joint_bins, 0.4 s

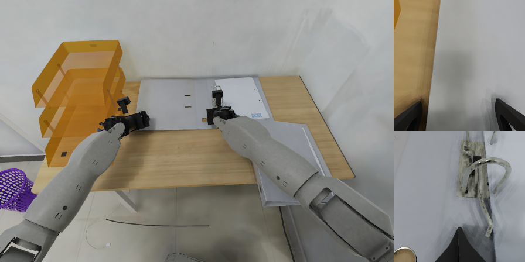R joints -46 -8 68 64 -65 -30 -32, 727 158 17, 67 28 -68, 40 -92 2, 0. L joints -6 38 2 -96 71 34 -26, 593 471 24, 74 6 -67, 33 -90 28, 77. Torso joints -362. Base. Head 16 55. Camera 139 73 694, 56 17 -81, 27 -96 -1

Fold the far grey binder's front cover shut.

128 128 128 128 128 128 128 0 132 129 128 117 142 137 105 217 128 128 128 128 128 128
